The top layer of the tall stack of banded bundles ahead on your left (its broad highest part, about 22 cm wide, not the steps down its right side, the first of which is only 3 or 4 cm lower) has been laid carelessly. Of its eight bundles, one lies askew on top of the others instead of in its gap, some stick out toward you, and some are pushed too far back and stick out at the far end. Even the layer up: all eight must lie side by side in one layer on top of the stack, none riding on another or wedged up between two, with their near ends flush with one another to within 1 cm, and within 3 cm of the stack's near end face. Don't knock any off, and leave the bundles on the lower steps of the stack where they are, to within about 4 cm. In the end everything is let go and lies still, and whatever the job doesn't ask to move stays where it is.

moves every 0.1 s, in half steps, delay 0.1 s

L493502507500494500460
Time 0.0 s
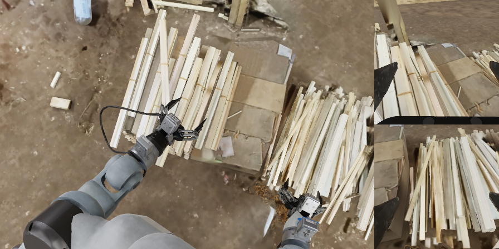C574 R593774280536555575590500457102e540721136 L505739334565526572574499433102e394716214

L487504516498490501460
L480508527497482502460e504508512
L471508538497476502478e504512517
L469510539497472502490
L462512547495468503500
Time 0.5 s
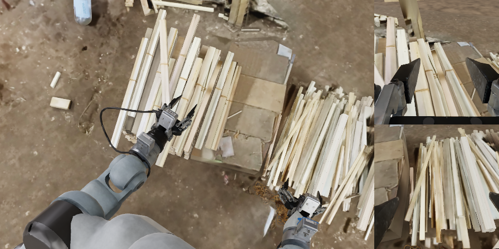C574 R593774280536555575590500457102e540721136 L499741341552529581584499446053e397718216

L463512548495466503500e532530524
L463510551497466502500e523530540
L468512548497470502500
L464514550495468503500
L463514551495466503500e549536541
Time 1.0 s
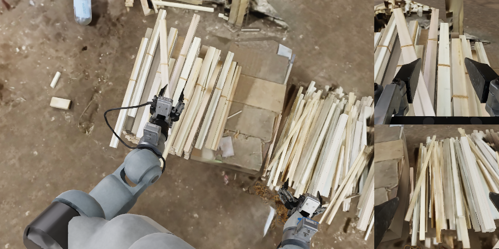C574 R593774280536555575590500457102e540721136 L488744354524534591597501475052e407726220

L464512553497466502500e542534556
L476514546498474504500
L485518538497478502500
L489518525497482502500e517514544
L496514518498488501500e493508552
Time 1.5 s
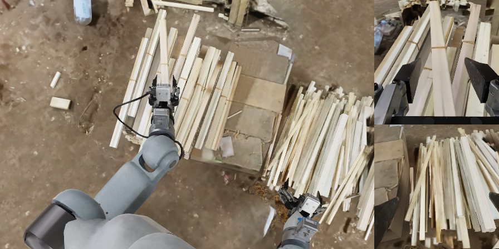C574 R593774280536555575590500457102e540721136 L480748365498537593600503501052e420733228

L503506510
L504504502
hold
hold
L500524507
L501548512
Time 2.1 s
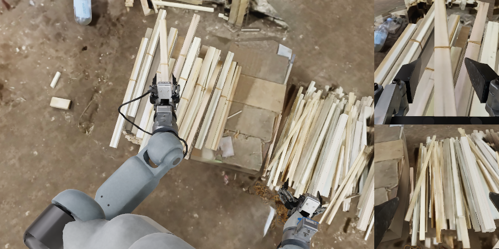C574 R593774280536555575590500457102e540721136 L480750367495537593600503504052e419734234

L500542507498500501485e474496533
L498520501498500501485e466494539
L502500503501500502460
L504502499500500500461
L503500500500500500473e482494520
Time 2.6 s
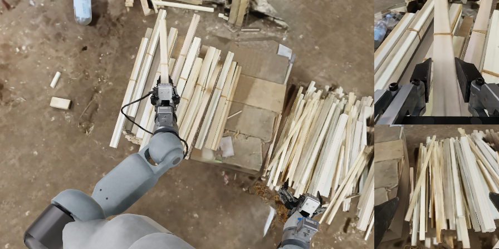C574 R593774280536555575590500457102e540721136 L479756368494537593600504505025e414733239

L500500500500500500479e479494525
L500486500500504500479
L497474500500506500480
L472468498502520499490
L449470497502534496490
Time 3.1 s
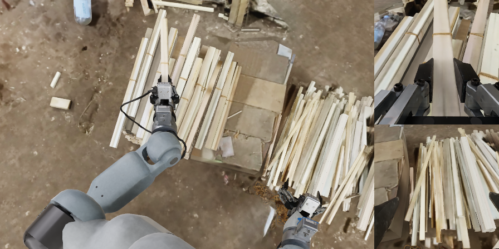C574 R593774280536555575590500457102e540721136 L479754368500538592600503499022e408730242

L428486495502534499490
L435500495502532499490
L453514496500522500490
L467518499501512502490
L489510498500506500490
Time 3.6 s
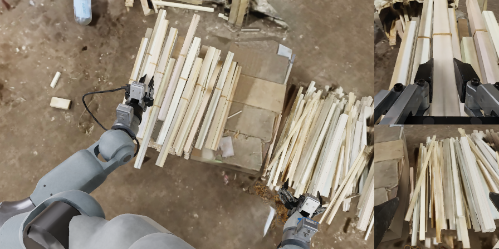C574 R593774280536555575590500457102e540721136 L468753367524537590597500474022e382712240

L493506500
hold
hold
L498510501497500502490
L500520503495500503490
L500524503496500501490
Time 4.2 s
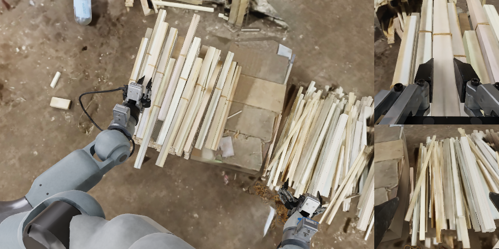C574 R593774280536555575590500457102e540721136 L466756367526538589596501471022e380710240

L501526502
L501524502
L503522500503500500490
L501514502
L502512499503500498490
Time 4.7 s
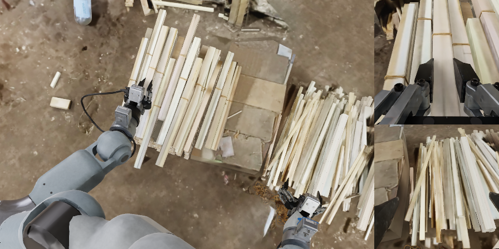C574 R593774280536555575590500457102e540721136 L466761367526539588596502471021e381711241

L501504502
L500504500
hold
hold
L501500502500500500514
L501502502500500500507
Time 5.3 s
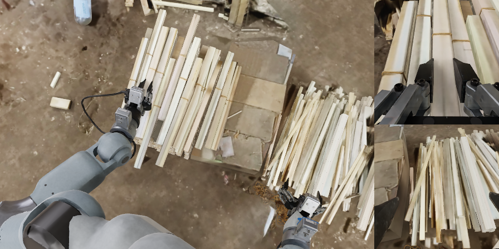C574 R593774280536555575590500457102e540721136 L466762367527537589596501471022e381711240

L500500500500500500505
hold
L499484498
L499468498
L504456517
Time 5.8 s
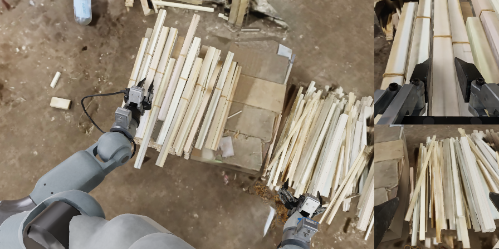C574 R593774280536555575590500457102e540721136 L466761367526538589596501471028e381711242

L508458531
L513462567502500499515
L517470593502498499515
L518474612503498500510
L520480614
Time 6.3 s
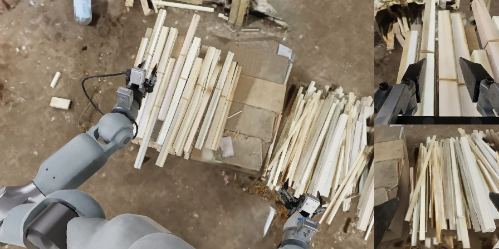C574 R593774280536555575590500457102e540721136 L468753382526538589596501472041e384714252

L520482614
L518484615
L520484614
L517484613502498499500e559512579
L515490597e554510565
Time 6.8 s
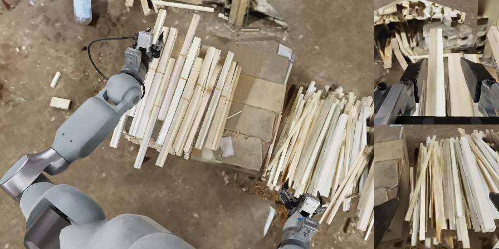C574 R593774280536555575590500457102e540721136 L473748410526537589596501472042e396718272

L514500581
L511510553
L508516536
L506514515
L503506505
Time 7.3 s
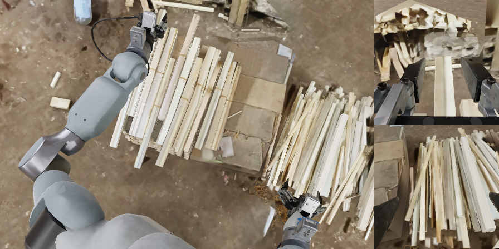C574 R593774280536555575590500457102e540721136 L476749426525537590596501473042e405719284

L504498499
L504498499
L504498499
L504500499
L504500499
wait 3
L501516504
L503530510
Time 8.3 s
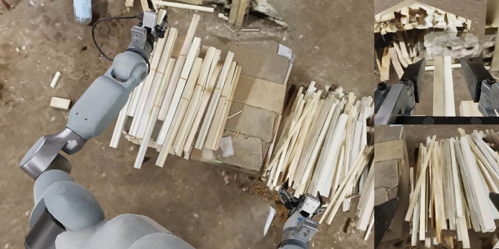C574 R593774280536555575590500457102e540721136 L476750426526536590596501472042e405719284

L500530507500502500495
L498514504500502500495
L496506501498500501460
L496502501498498501462
L498500501500498500475
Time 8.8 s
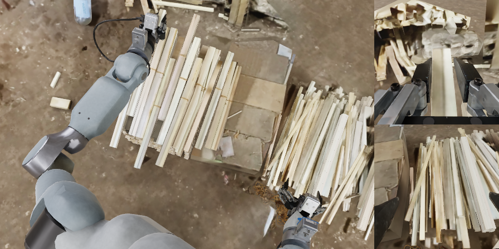C574 R593774280536555575590500457102e540721136 L477754427526537589596501471023e407720284

L500498500500500500482
L495490486504500499482
L491480474506500498482
L485492459
L484500453
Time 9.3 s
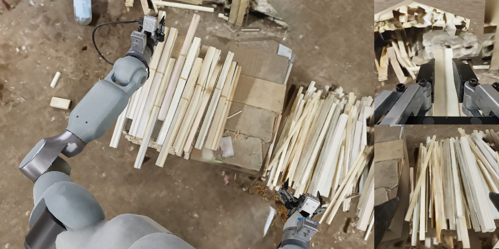C574 R593774280536555575590500457102e540721136 L476752424527534590596501471019e404720281

L483508448
L483508448
L486508463
L491510477497498500490
L496508491
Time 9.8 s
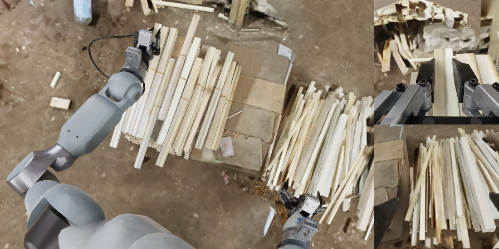C574 R593774280536555575590500457102e540721136 L473754413527535590596500472019e398720273

L498506497
L497506500
L497504500
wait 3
L499502498498500501514
L500502500498500501507
hold
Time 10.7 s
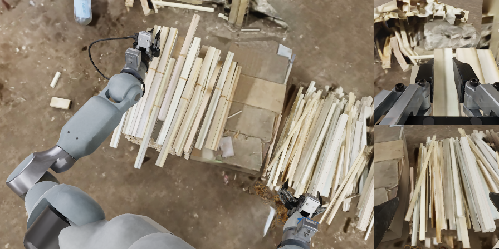C574 R593774280536555575590500457102e540721136 L472755412526536590596500472023e398720273

hold
L500482500
L500466500
L516456506
L533462508
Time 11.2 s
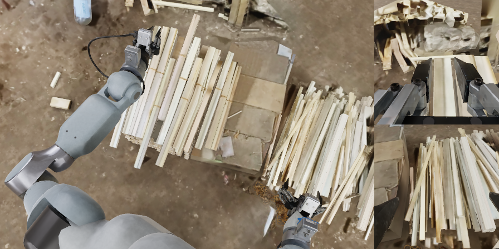C574 R593774280536555575590500457102e540721136 L473751412526536590596500472026e398720274

L570474516500504500517
L598486521498504501517
L612494526498504501512
L616496528497504500500
L593508527497504500500
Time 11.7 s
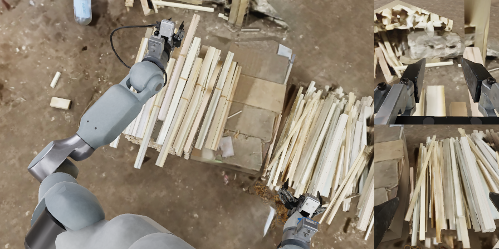C574 R593774280536555575590500457102e540721136 L493747417528537589595501470042e410723282

L574514528
L539526524500502503500
L520528518
L503520510
L502508503
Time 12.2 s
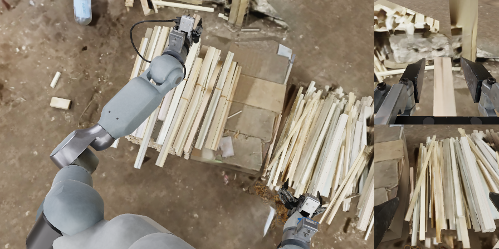C574 R593774280536555575590500457102e540721136 L506751422530538588595501468042e422724289

hold
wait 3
L502514506
L503530510
L500528507498500501494
L500516503498498501494
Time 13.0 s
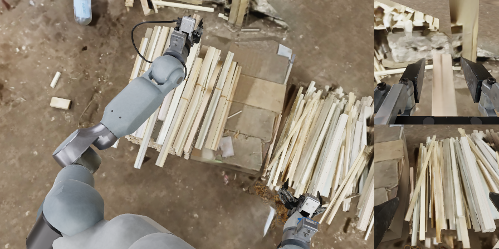C574 R593774280536555575590500457102e540721136 L507755424530538588595501467041e424724290

L501502502500498500460
L500502500500500500463
L497500500500500500476
L497500500500500500480
L494494487502500499481
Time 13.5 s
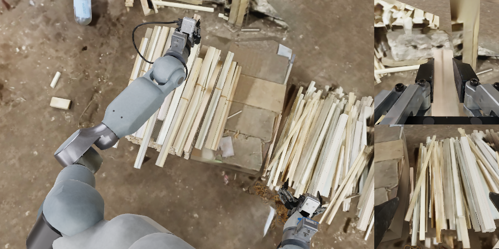C574 R593774280536555575590500457102e540721136 L507756424529538588595501468020e424724289

L490490475503500498481
L482496454
L476504439
L474508430
L477506430
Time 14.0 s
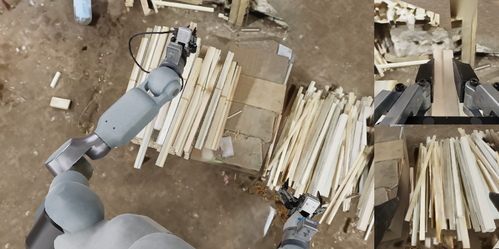C574 R593774280536555575590500457102e540721136 L503756414529537588595501468020e418726283

L485504452
L490504473
L493502490497500500490
L496504498
hold
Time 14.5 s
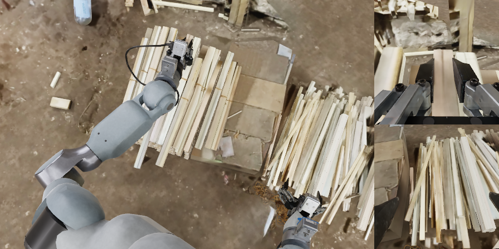C574 R593774280536555575590500457102e540721136 L501758405530538588595500468020e412727276

hold
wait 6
L500500500500500500514
L500502500500500500507
L500500500
hold
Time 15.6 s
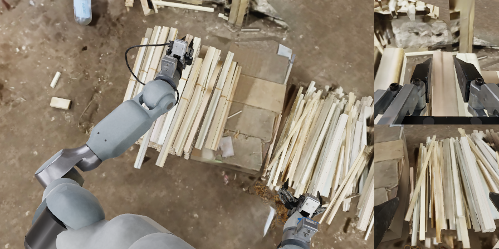C574 R593774280536555575590500457102e540721136 L501758405530538588595500468027e412726276

L500484500
L500466500
L495458486
L492462469
L482488434498500501538
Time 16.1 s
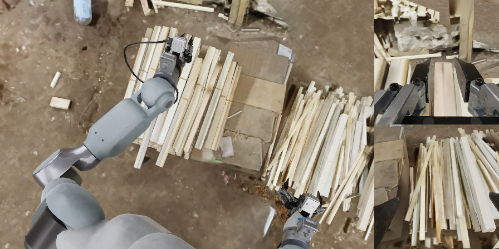C574 R593774280536555575590500457102e540721136 L500751404530538588595500468027e410726275

L474502408497500500538
L471512393497500500527
L469514392497500500509
L469514392496500498500
L467514391496500501500
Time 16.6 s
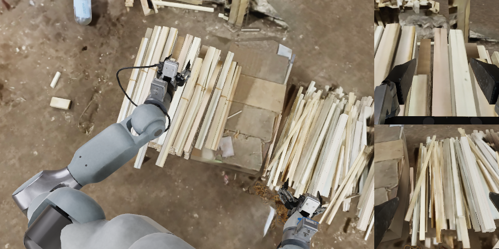C574 R593774280536555575590500457102e540721136 L492752381529540587595499469064e399724260

L467514391496500501500
L469514392
L468516390496498498500
L470518389494498499500
L470518389494500499500
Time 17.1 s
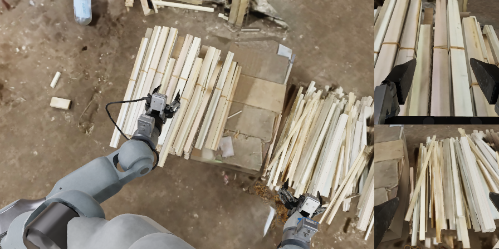C574 R593774280536555575590500457102e540721136 L484755354528542587595498470064e386716241

L468518390494500499500
L466520387493500500500e468442420
L469520387493500500500e471438422
L467520388494498499500
L467520388494498499500
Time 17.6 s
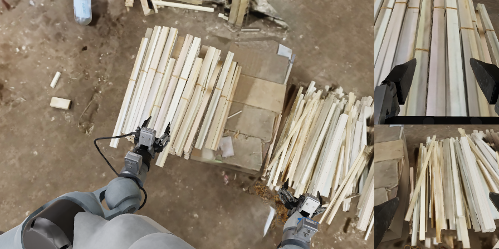C574 R593774280536555575590500457102e540721136 L476759328528544586596497471064e377702223

L466522387493498500500
L464520388493498500500
L467524388493500500500
L467528388493500500500
L469534404494498502500
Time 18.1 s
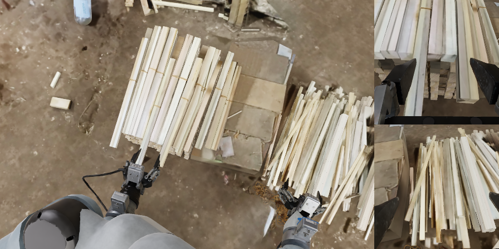C574 R593774280536555575590500457102e540721136 L468762301527546585596495472064e372685211

L475536420494498502500e506466464
L483528446
L488524462
L494512482
L497506490
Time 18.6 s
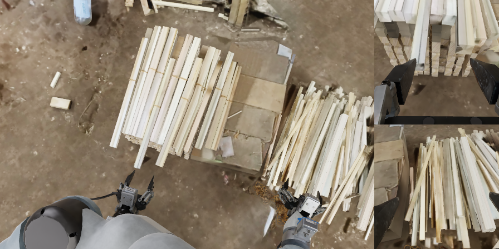C574 R593774280536555575590500457102e540721136 L463769287526548584596495473064e372679205

L499500496
L499500496
hold
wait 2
L500520500500500500507
L500540500500500500507
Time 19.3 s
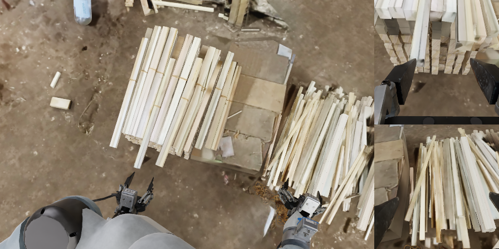C574 R593774280536555575590500457102e540721136 L463769286526548583596495473065e373679204

L504536512500500500505
L507522524
L513506535
L513498540
L518490553
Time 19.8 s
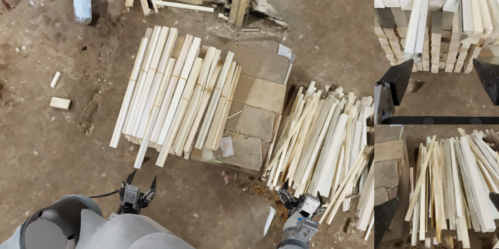C574 R593774280536555575590500457102e540721136 L464776290526549583596495473070e375685206

L523488567501500502500
L527482576
L527482576
L525482573504502499500
L523482567
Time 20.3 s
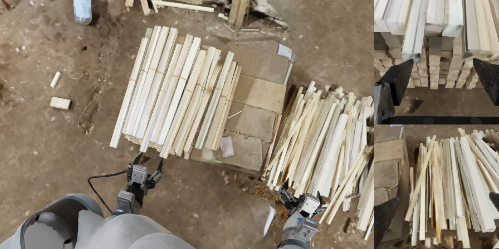C574 R593774280536555575590500457102e540721136 L469775305526550583596496473070e377693211

L516486547e514528510
L510488532e511518502
L503494515
L501494509
L501496504
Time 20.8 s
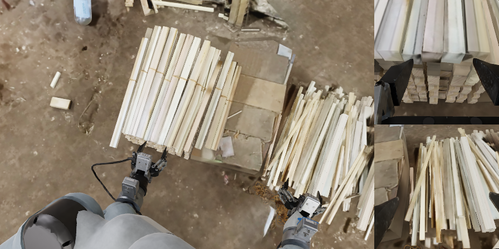C574 R593774280536555575590500457102e540721136 L472773313526549583596497472070e378698213

L501496504
L501496504
L502498503
hold
hold
hold
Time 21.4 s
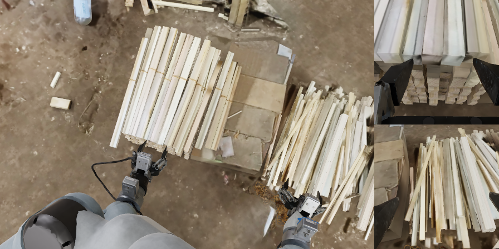C574 R593774280536555575590500457102e540721136 L472772313526549583596496472070e378698213

hold
L492500486
L486500473
L461504456500500503460
L444504449500500503460
L419506455498500504460
L403506464499500506460
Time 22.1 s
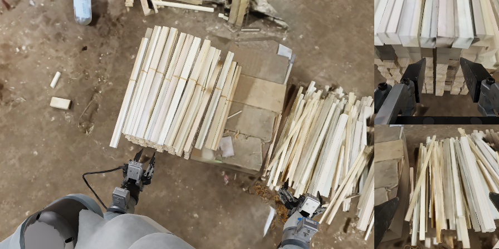C574 R593774280536555575590500457102e540721136 L464772306526548584596497472035e374689211

L392506483499498506472
L391508495499498506487
L408504509
L422506511
L445504512e492468503
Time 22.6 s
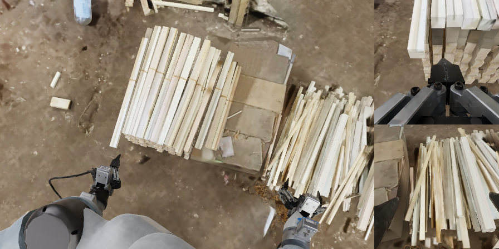C574 R593774280536555575590500457102e540721136 L440772304524548584596499473000e365671214

L460504506e499480491
L477502502
L490502500
L496502498
L496502498
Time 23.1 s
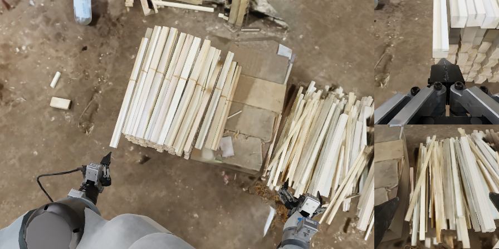C574 R593774280536555575590500457102e540721136 L434773306524548584596500473000e364667215

L496502498
hold
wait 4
L500510507
L501520512
L506514518
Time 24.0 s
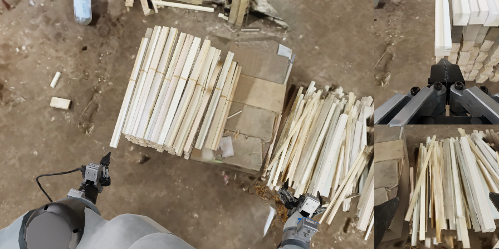C574 R593774280536555575590500457102e540721136 L433774306523549584596500473000e364668215

L507506520
L509498526
L509496530e503514500
L516490543e502518506
L517488552
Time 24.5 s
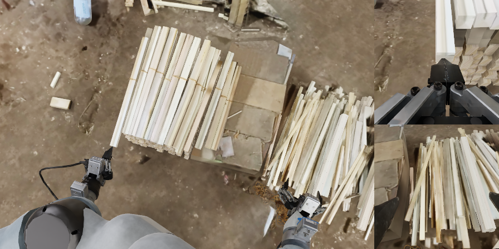C574 R593774280536555575590500457102e540721136 L434776311524549584596500473000e364671217

L519484555
L517486552
L513490535
L511492522
L504496509
